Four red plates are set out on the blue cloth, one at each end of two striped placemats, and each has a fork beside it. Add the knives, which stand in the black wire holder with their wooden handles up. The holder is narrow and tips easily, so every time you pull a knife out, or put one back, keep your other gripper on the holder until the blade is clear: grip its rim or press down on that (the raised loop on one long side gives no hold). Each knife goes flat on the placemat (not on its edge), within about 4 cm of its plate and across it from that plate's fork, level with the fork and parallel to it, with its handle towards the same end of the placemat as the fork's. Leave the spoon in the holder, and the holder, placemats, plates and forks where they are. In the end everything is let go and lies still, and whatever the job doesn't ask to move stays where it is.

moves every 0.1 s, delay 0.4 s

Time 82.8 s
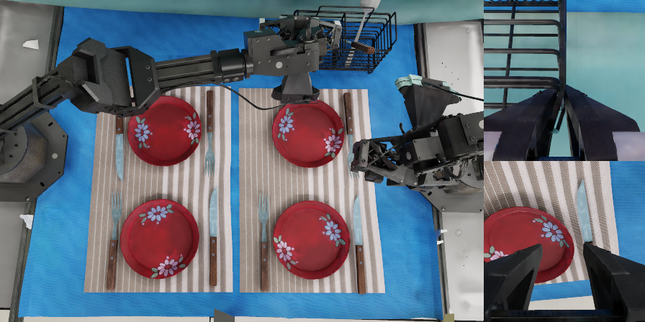C578 R566654281493600494598505480032 L533668364504570571400503503002

R499491537495510509500
R499492538495509509500
R498493539495508509500
R498493540496508509500
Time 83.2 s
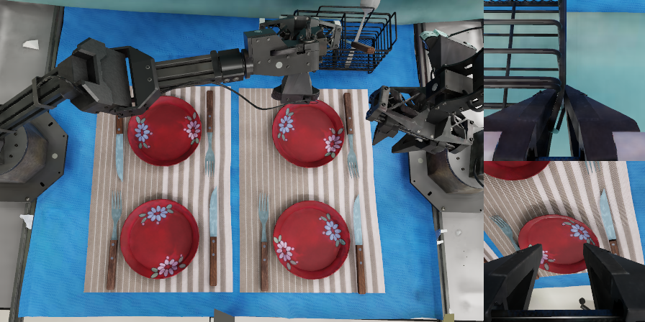C578 R566647294479597487593516468032 L533668364504570571400503503002

R497493541496507509500
R495492542496506510500
R495494543496505510500
R495495544496504510500
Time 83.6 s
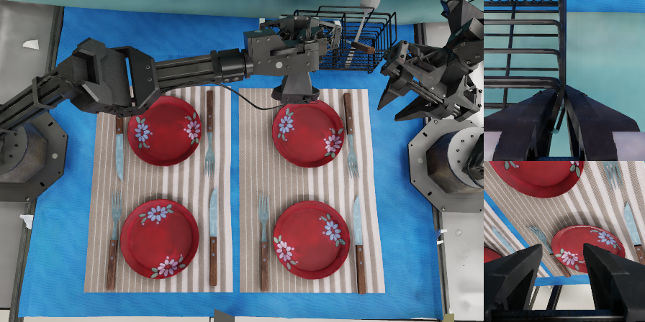C578 R568643308467593486587525457032 L533668364504570571400503503002

R495499544496502509500
R495501543496501509500
R495501531497500507500
R495505526497500506500
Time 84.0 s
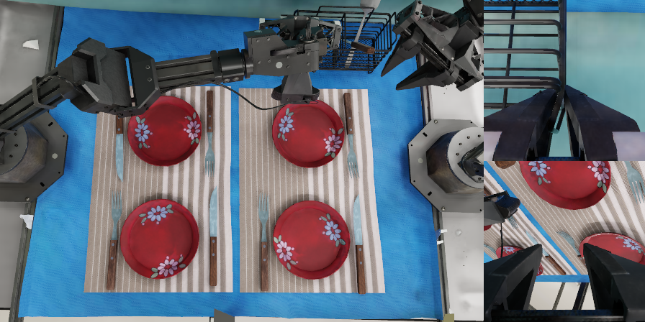C578 R569641321456588486581533451032 L533668364504570571400503503002

R495507523498499505500
R495508523498499505500
R496506521498500504500
R495507517499500503500
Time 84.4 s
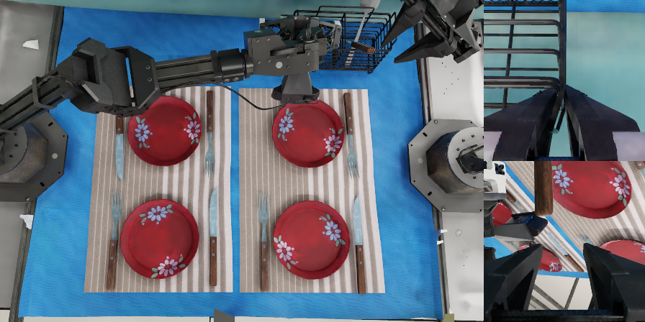C578 R569642333448584483577537448032 L533668364504570571400503503002

R494507514499499503500
R494507512
R495507512
R495507512499500502500
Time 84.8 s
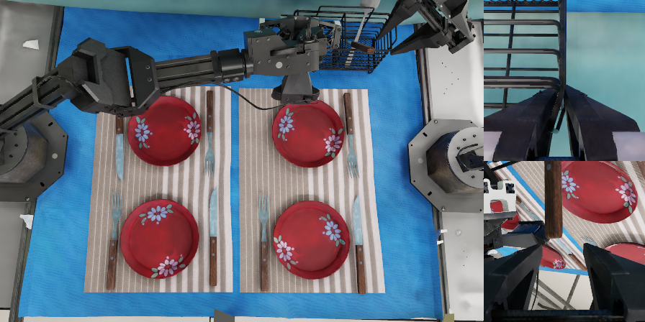C578 R569644338446582480576539448032 L533668364504570571400503503002

R495507512
R495505510
R495502508
R496501508
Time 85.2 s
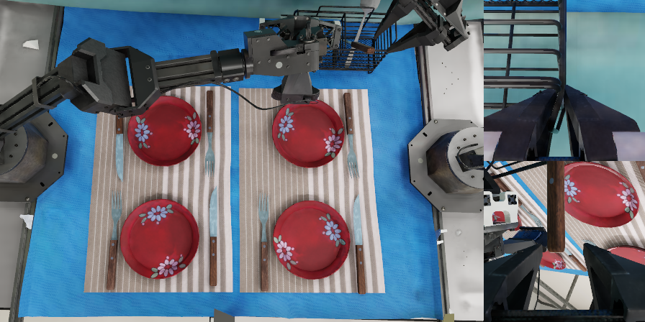C578 R569647340445581479577539449032 L533668364504570571400503503002

R496501507
R496501507
R496500507
R497500505
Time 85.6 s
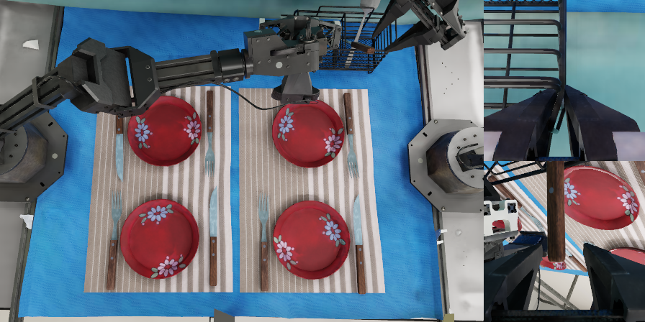C578 R568648341445580478577538449032 L533668364504570571400503503002

R498500503
hold
hold
hold
hold
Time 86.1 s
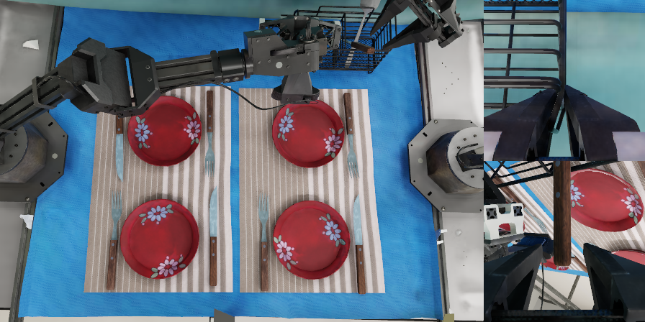C578 R568649342444580478576539449032 L533668364504570571400503503002

R495507497499501501500
R491512495
R492513493499501501500
R492513491
R492513491
R492513491
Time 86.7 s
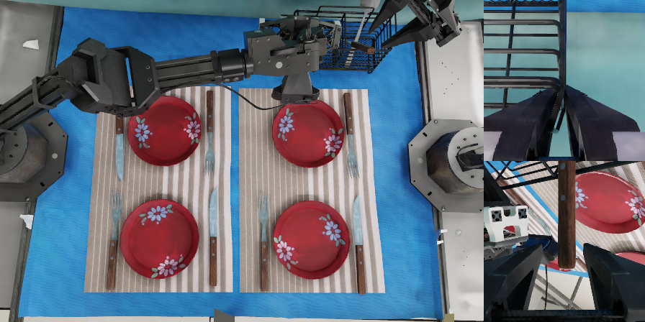C578 R567649343443579480575541448032 L533668364504570571400503503002

R494511492
R495510492
R495510492
R495511492
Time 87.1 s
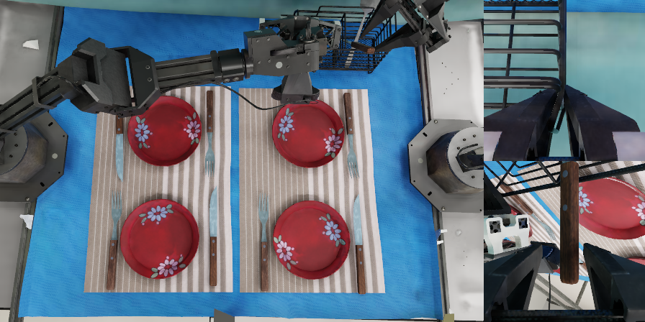C578 R564652343442579481574542447032 L533668364504570571400503503002

R496509492
R497507493
R498506493
R499505493
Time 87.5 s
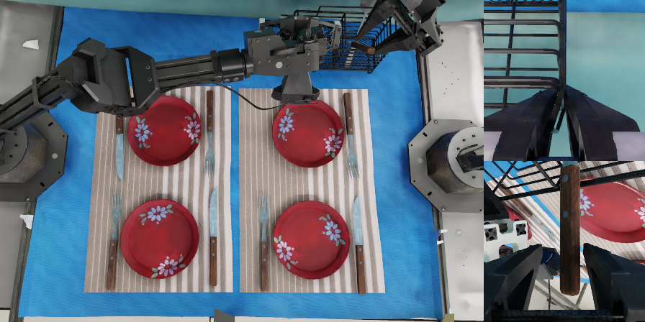C578 R562655342442579481574542447032 L533668364504570571400503503002

R499505493
R499505493
R500505493
R500503495
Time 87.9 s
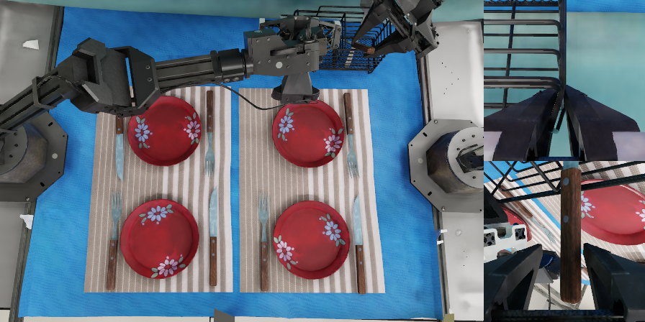C578 R561656342441579481574542447032 L533668364504570571400503503002

R500502497
R500501498
R500500499500500500467
R500500500500500500467
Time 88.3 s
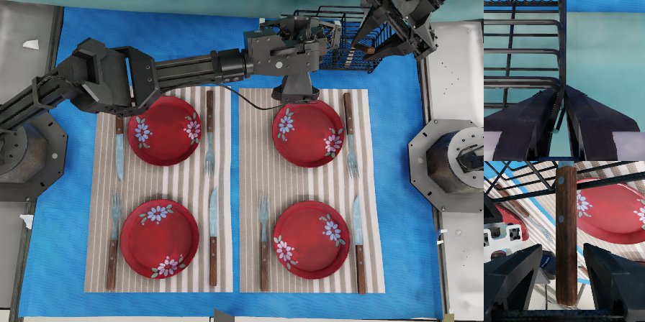C578 R561657341442579480574541447032 L533668364504570571400503503002

R500499500500500500481
R500499500500500500488
R500499500500500500488
R500499500500500500488
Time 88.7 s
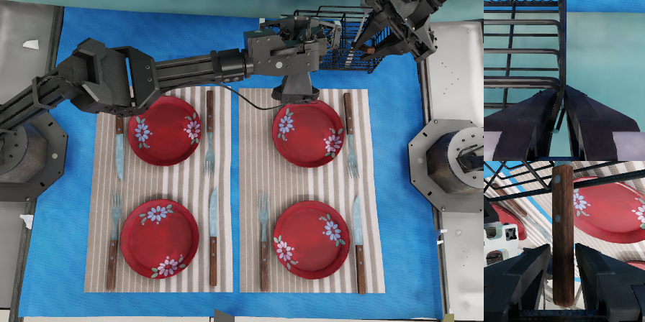C578 R561657340442579479574540447016 L533668364504570571400503503002

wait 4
R501496497500501499490
R501490494
R501481487502501499490
R501475481
R500469473504500501490
R501467469506499501490
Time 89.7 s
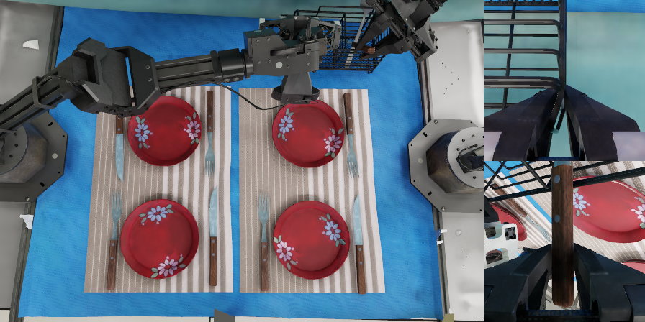C578 R561657340443579479574540446013 L533668364504570571400503503002

R501467465507499500490
R501469462507499500490
R501475466507499500490
R501481472506499500490
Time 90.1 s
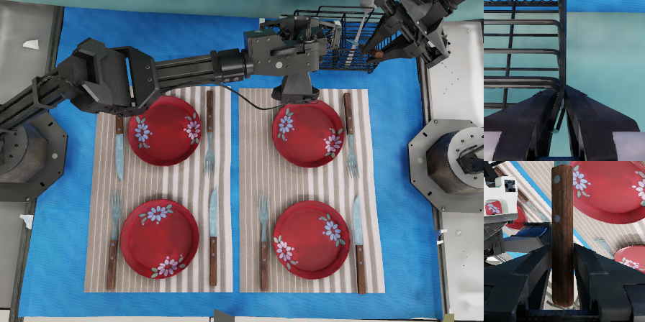C578 R561647333442580482574541447013 L533668364504570571400503503002

R501490482504500500490
R501495489503500500490
R500497494
R499498495502501499490
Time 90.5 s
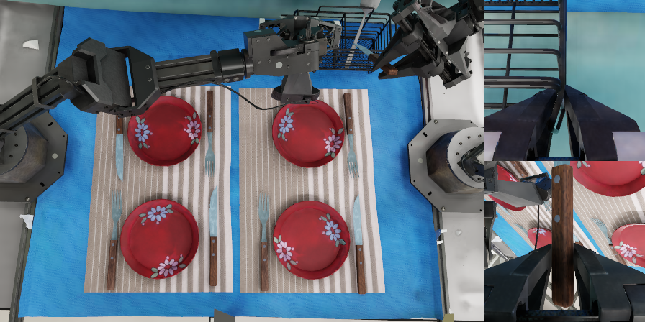C578 R561636320442581488574546451013 L533668364504570571400503503002

R499498496
R499499498
hold
R499500502
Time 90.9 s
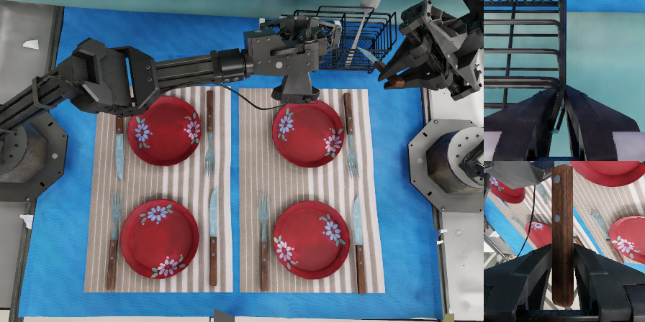C578 R562634315442581491574548452013 L533668364504570571400503503002

R499500502
R498500502
R499501502
R499500502
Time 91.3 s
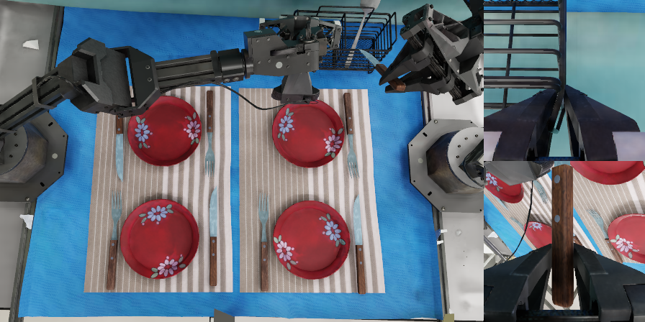C578 R562633313442581492574548453013 L533668364504570571400503503002

hold
hold
hold
hold
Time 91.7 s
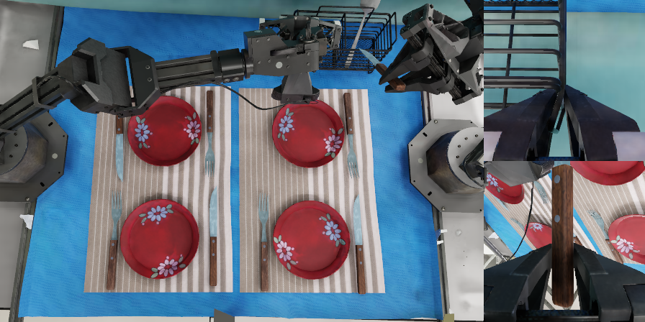C578 R562633314442581492574548452013 L533668364504570571400503503002

hold
R503497497503495501490
R507494494504490501490
R511492489506484500490
R514490487507481499490
R515489484507480499490
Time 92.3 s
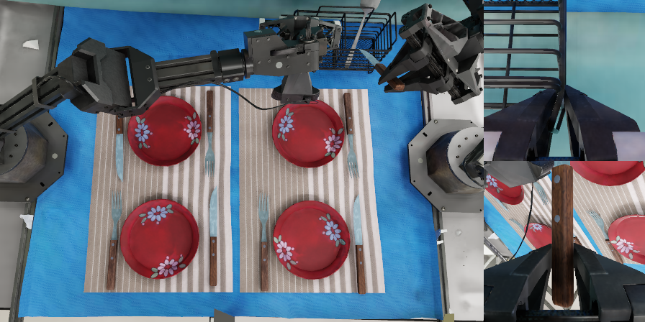C578 R562633314443582492574548453013 L533668364504570571400503503002

R515490482507479498490
R515491483507479498490 L500500500500500500527
R515493482507478497490 L500499500500500500527
R514496483506477497490 L500501500500500500519
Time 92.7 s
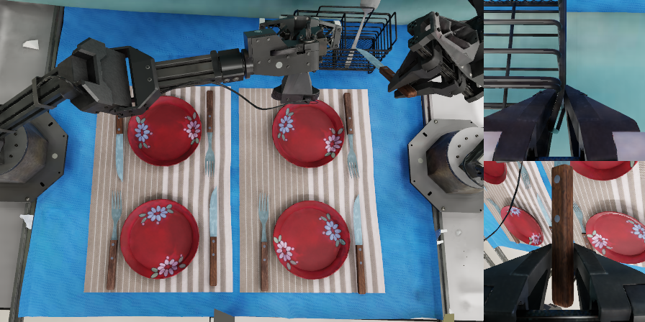C578 R565631310445583487582550473013 L533668364504570571400503503002

R514499483505476497490
R515502487504477497490
R515504489504477497490
R515507493503477497490 L500496497
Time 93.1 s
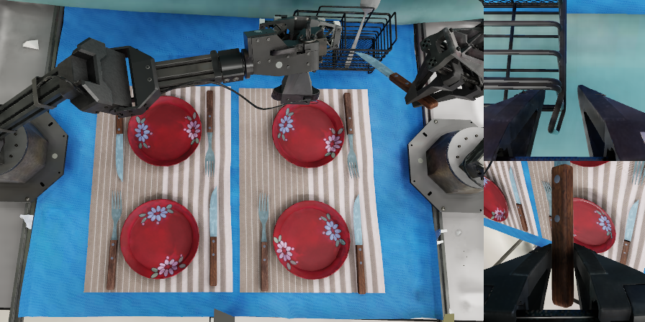C578 R570628304452585481587549499013 L533669364504571570400504502026

R515509496503477498490 L500493493
R514512500503478498490 L500484484
R514515502503479499490 L501474476
R509515504501482499490 L502464467
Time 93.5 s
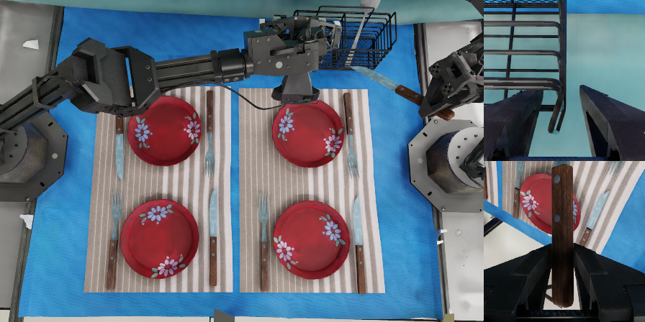C578 R575629300461588474585546527013 L533669364504571570400504502027

R505514504501484499490 L502460463501503497500
R503513505501486500490 L502459463501503497500
R498511505501485501490 L497460466501504497500
R494511507500485501490 L493461468501504498500
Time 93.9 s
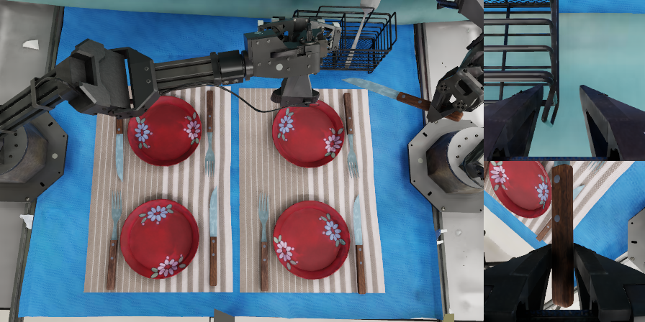C578 R579632301469590469573543553013 L531666361502571570400502501027

R492509506500487501490 L492465473501504498500
R486507507501485503490 L486468474500505499500
R480505507502481504490 L480469474500506500500
R485503505502486503490 L485476482500504499500
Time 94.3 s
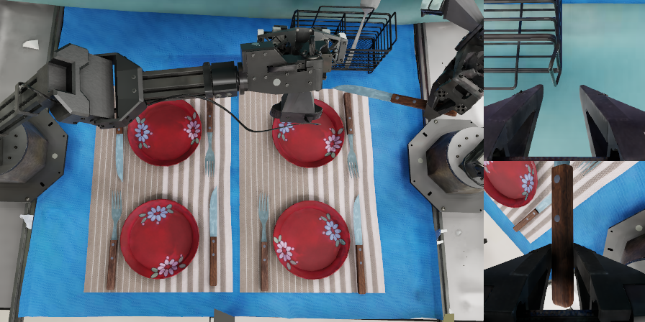C578 R579635303474591466561542567013 L530655350505571571400503504027

R482502504501486503490 L482482484499504500500
R476501506501483504490 L475487484499505503500
R470502506500479505490 L469488483499506504500
R469502506500478506490 L466491483499506505500
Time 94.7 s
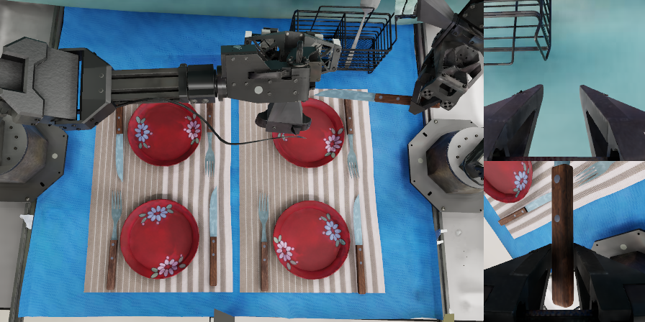C578 R574638306478590463547543577013 L525646342508571570400502509027

R470502505499478506490 L465497484499505507500
R471502505498478507490 L464501486499505508500
R472503505498478507490 L463505488500505509500
R474505505498479507490 L462506488500505509500
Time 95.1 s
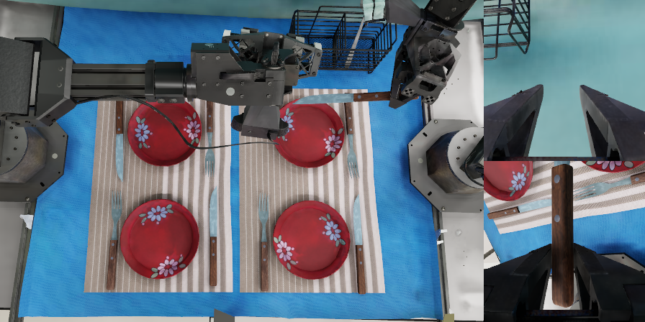C578 R565639309482590460527543586013 L516642339508572569401498513027

R475507505498479506490 L463509487500505509500
R476508505497478506490 L463510488500505510500
R478510506497478506490 L462512488500506510500
R479512506497478506490 L462513487500506510500
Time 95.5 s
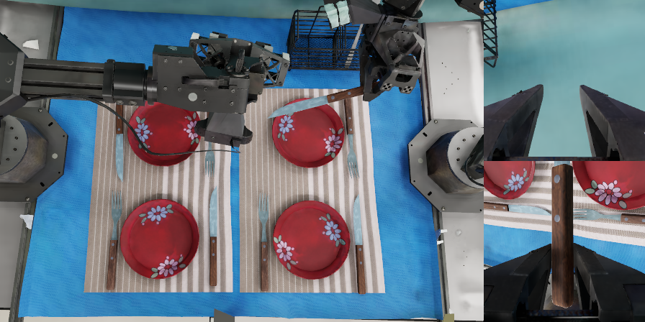C578 R555642313487588455500545589013 L502643335504573569402490516027

R480514507497478506490 L463513487500507509500
R481516507497477505490 L463513487500507509500
R481517506497477505490 L463514487500507509500
R482518506497477505490 L463514487500507509500
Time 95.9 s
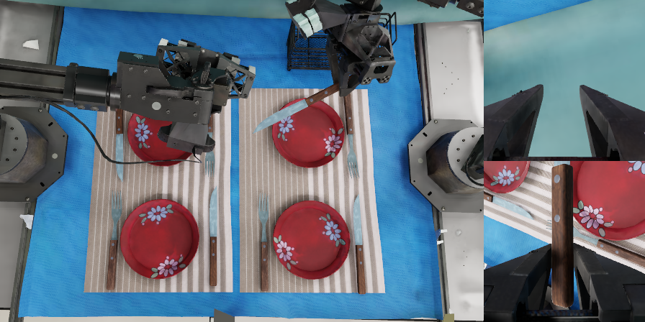C578 R546647317493587450474547585013 L489646333499573569404480520027

R482520505497477506490 L465514487500508508500
R482521505497478506490 L466514487500508507500
R481521504497478506490 L471513489501507506500
R481522503497477506490 L475512490501506505500
